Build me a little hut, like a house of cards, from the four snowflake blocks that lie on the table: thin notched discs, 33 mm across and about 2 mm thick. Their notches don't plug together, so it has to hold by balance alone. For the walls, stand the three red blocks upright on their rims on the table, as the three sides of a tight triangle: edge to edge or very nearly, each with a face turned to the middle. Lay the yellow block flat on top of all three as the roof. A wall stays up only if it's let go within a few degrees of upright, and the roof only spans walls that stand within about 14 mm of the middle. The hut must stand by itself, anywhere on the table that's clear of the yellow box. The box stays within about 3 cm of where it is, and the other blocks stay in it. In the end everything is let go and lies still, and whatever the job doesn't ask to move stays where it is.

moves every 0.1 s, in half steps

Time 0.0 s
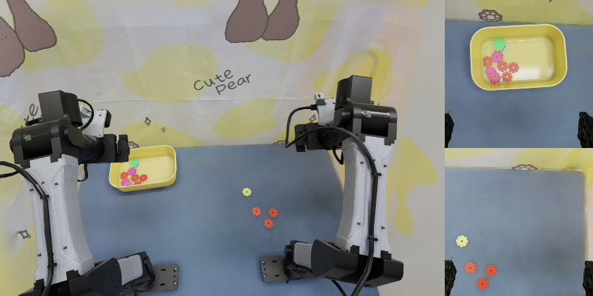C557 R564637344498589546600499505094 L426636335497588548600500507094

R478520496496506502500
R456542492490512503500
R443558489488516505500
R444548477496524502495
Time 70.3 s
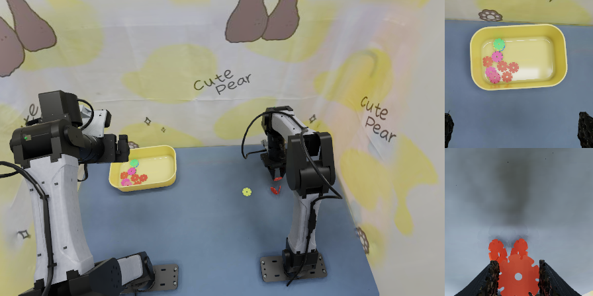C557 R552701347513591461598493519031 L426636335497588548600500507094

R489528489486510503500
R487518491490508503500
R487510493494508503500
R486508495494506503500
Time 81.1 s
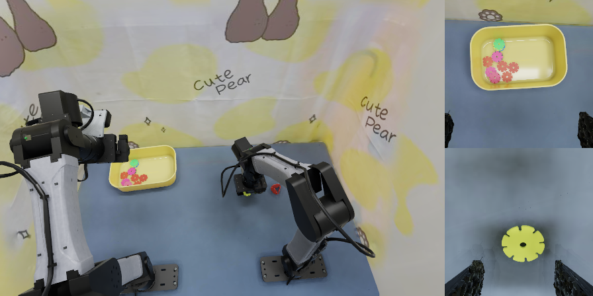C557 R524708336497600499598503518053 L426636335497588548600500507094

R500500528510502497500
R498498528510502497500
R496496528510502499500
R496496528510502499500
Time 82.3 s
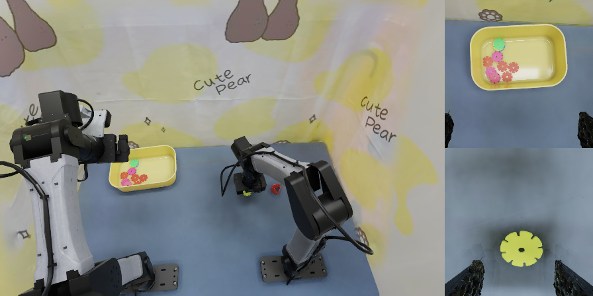C557 R524708337498600500598502517053 L426636335497588548600500507094

R497498518508500501500
R497498518508500501500
R497498516508500501500
R497498516508500501500
R497498516508500501500
R497498516508500501500
R497498516508500501500
R497498514506500500500
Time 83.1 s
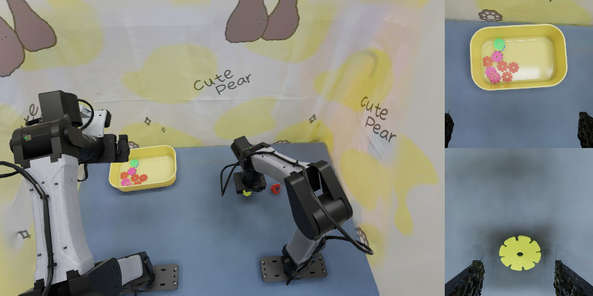C557 R524708338498600502598502517053 L426636335497588548600500507094

R497500508
R498500504
R498500504
hold
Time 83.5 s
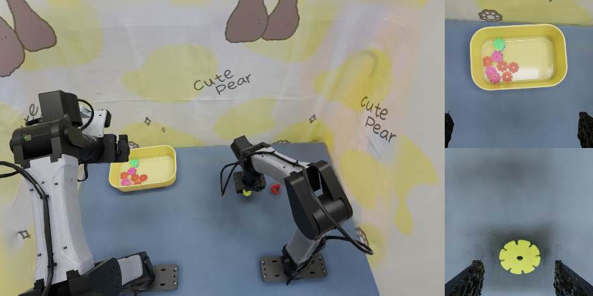C557 R524708339498600503598501518053 L426636335497588548600500507094

hold
R498506502
R500512502498500500500
R502518500496500498500
R502520496494500498500
R502518496492500497500
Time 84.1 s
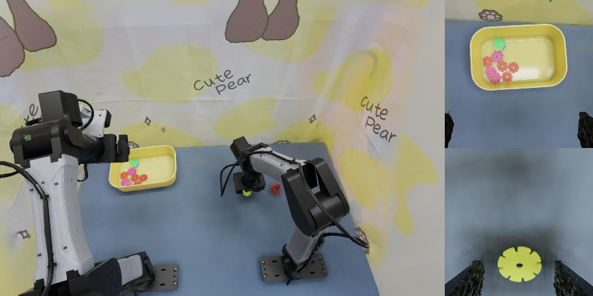C557 R524710339499600501598501517053 L426636335497588548600500507094

R502516494494500498500
R502510496
R502504498
R502504498
R502504498
R502504498
R502504496
R502504496
R502502496
R502502496
R502502496
R502502496
R502502496
R502502496
R502502496
R502502496
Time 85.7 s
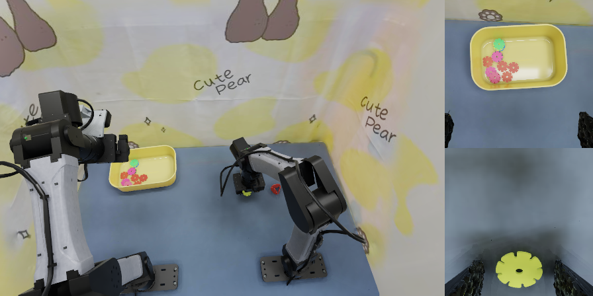C557 R524711339500600500598500517053 L426636335497588548600500507094

R502504496498500500489
R502506498498500500489
R502506496498500500479
R500506496498500500485
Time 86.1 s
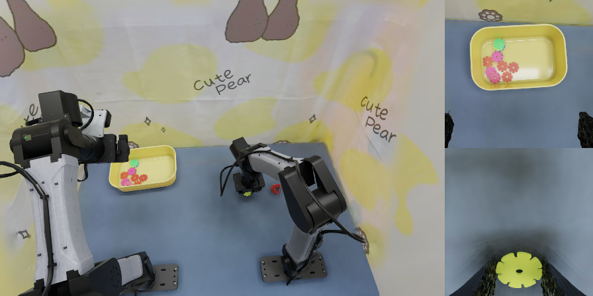C557 R524711339500600500598500517033 L426636335497588548600500507094

R500506496498500500492
R502506496
R502506496
R502506496
R500506496498500500506
R500506496
R500506496
R502506496
R502506496
R502506496
R500506496
R500506494
R500506494
R500506496
R502506496
R502506496
R500506496
R503470508510500505500
R504434520523500512500
R536414525527500512500
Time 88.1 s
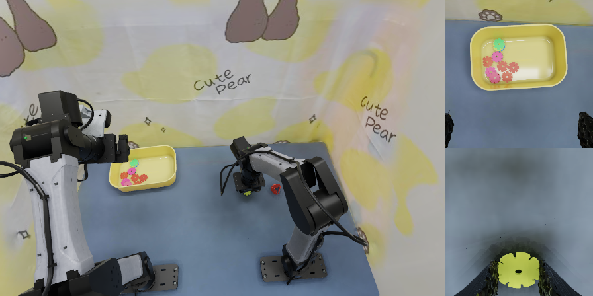C557 R524708340498600504599502517031 L426636335497588548600500507094

R568400528529500510500
R592426510516500503500
R597458486502496496500
R583476471495492494500
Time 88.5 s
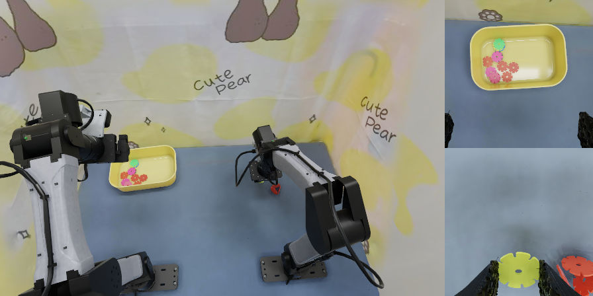C557 R537698346496599515599502512031 L426636335497588548600500507094

R573490462491490493500
R563494461488490495500
R555496460488492497500
R547496464490492497500
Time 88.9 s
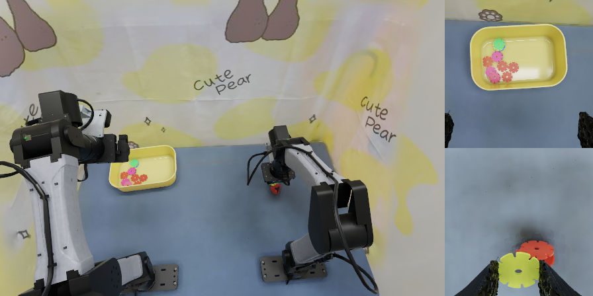C557 R548698343498599510599500513031 L426636335497588548600500507094

R535496467490492499500
R521500470490492499500
R510504473490494499500
R504508474490494499500
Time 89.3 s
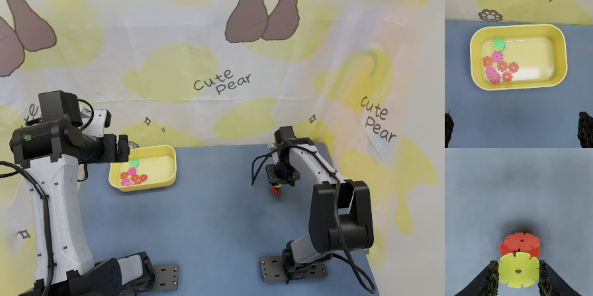C557 R551699342499600508599500515031 L426636335497588548600500507094

R504510474490496501500
R504508480492496501500
R503506488496498500500
R502502494
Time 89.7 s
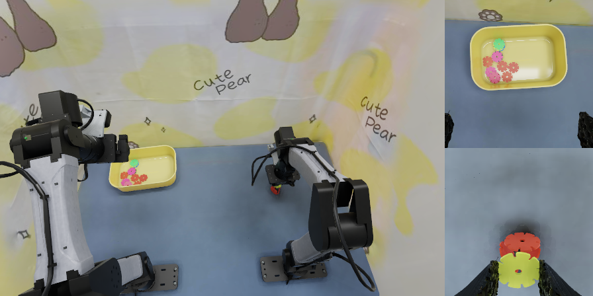C557 R551700342499600507599500516031 L426636335497588548600500507094

R502500496500498500500
R502498496
R502496496
R502496496
R502496496
R502496496
R502496496
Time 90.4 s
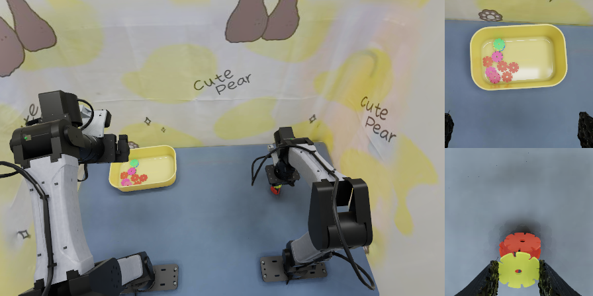C557 R551700341499600506599500516031 L426636335497588548600500507094

R502496496
R502496496
R502496496
R502496498
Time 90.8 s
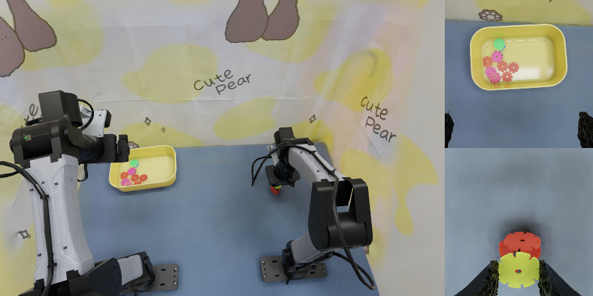C557 R551700341499600506599500517031 L426636335497588548600500507094

R502496500
R500496500
R500496500
R500496500
R502500500498502502500
R502506498494502502500
R502510498492500501500
R500510498492500501500
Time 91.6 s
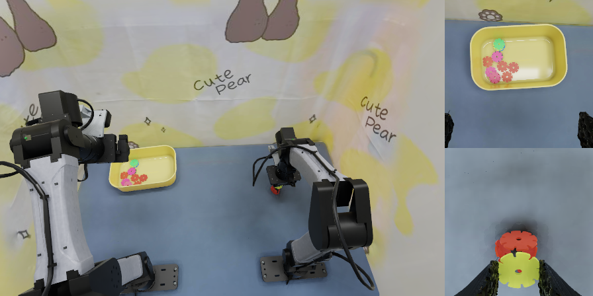C557 R552700341499600506599500516031 L426636335497588548600500507094

R498510498492500501500
R498510498494500502500
R498508498494500502500
R498508498494500502500
R498508498494500502500
R496508498494500502500
R496508498494500502500
R498506498
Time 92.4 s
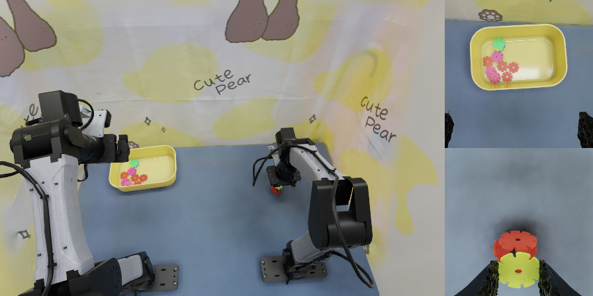C557 R552701341499600505599500517031 L426636335497588548600500507094

R496506500
R496506500
R496506500
R496504500
R496504500
R496502500
hold
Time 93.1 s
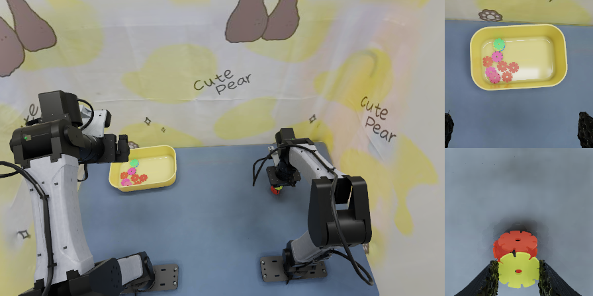C557 R552701341499600504599500517031 L426636335497588548600500507094

hold
hold
hold
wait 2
R498498502
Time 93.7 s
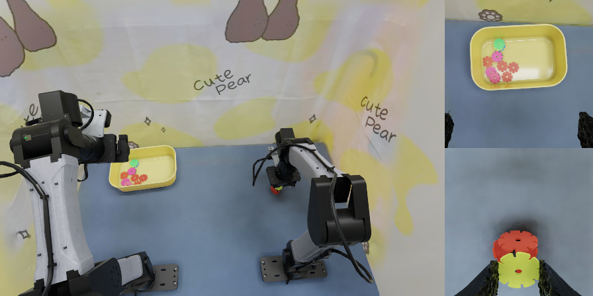C557 R552702340499600503599500517031 L426636335497588548600500507094

hold
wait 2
R496502500
R494504500498500500500
R494502500
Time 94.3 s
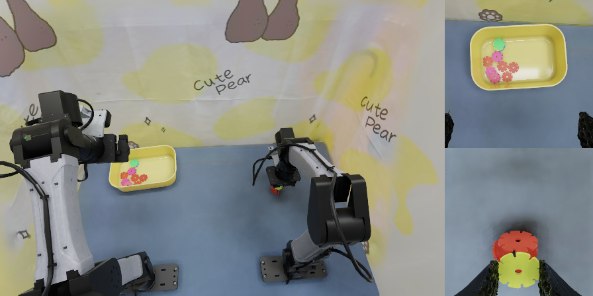C557 R552702340499600502599500517031 L426636335497588548600500507094

R494502500
R496500500
hold
hold
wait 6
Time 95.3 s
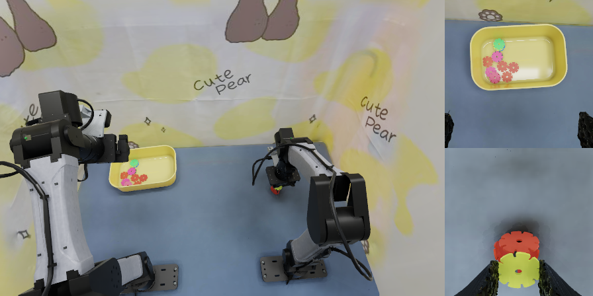C557 R552702340499600502599500516031 L426636335497588548600500507094

hold
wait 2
R500504500498500500500
R500508498
R500508498
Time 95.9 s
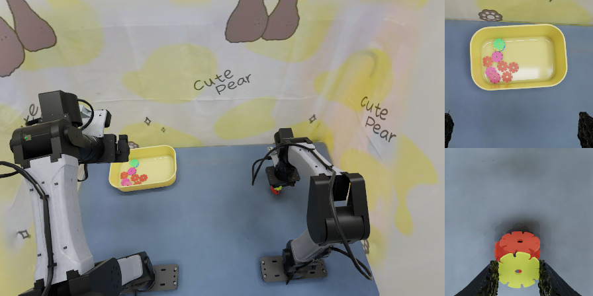C557 R552702340499600501599500516031 L426636335497588548600500507094

R500506498
R500504498
R500504498
R500504498
R500504498
R500504498
R500504498
R500504498
R500504498
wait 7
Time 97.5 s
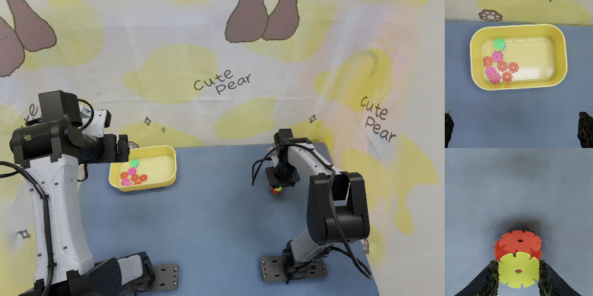C557 R552703340500600501599500516031 L426636335497588548600500507094

hold
hold
R500500502500500500525
R500500504500500500525
R500500504500500500515
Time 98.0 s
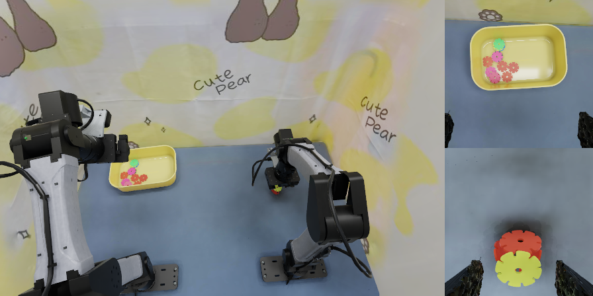C557 R552703340500600500599500516055 L426636335497588548600500507094

R500498504
R500496504
R500496504
R499472512512500501514
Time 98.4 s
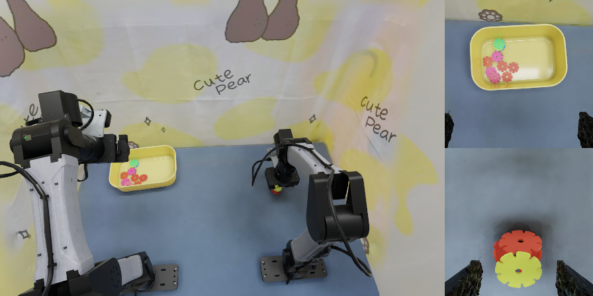C557 R552703340500600500599500516059 L426636335497588548600500507094

R498446520524500502514
R498412524540500503508
R498384528552500504500
R498408520540500503500
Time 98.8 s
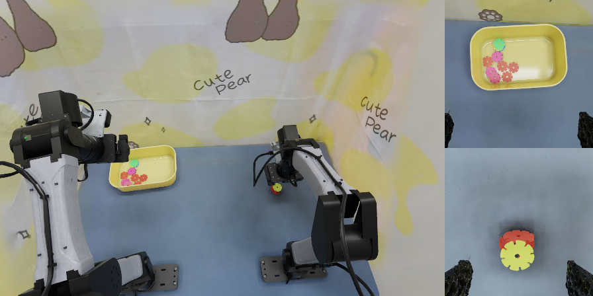C557 R551692343498599517599499516070 L426636335497588548600500507094

R499448510522500502500
R500480504508500501500
R500486502
R500488502
R500488502
R500488502
R500488502
R500488502
R500488502
R500488502
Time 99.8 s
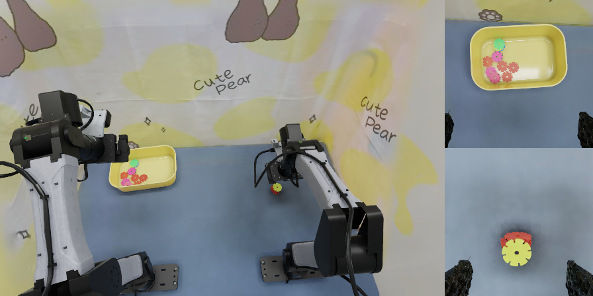C557 R551690343498598522599498516070 L426636335497588548600500507094

R500488502
R500490502
R500494502
R500496502
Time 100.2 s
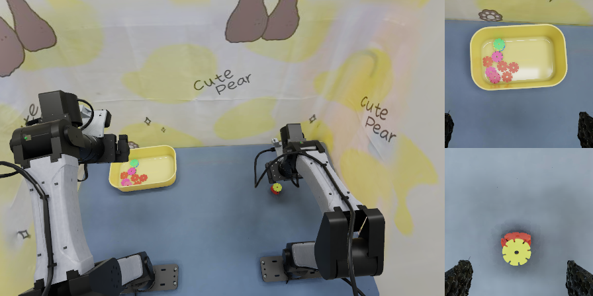C557 R551688343498597523599498516070 L426636335497588548600500507094

R500496502
R500496502
R500496502
R500496502
R500496502
R500496502
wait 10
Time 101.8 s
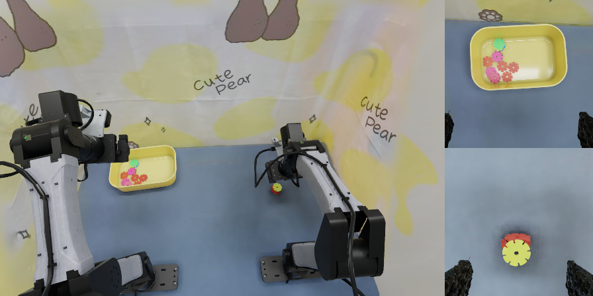C557 R551688344498597524599498516070 L426636335497588548600500507094

hold
hold
hold
hold
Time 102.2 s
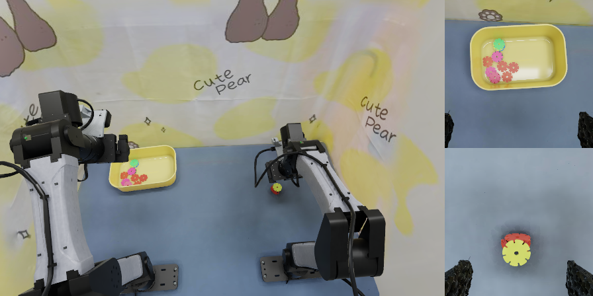C557 R551688344498597524599498516070 L426636335497588548600500507094

done
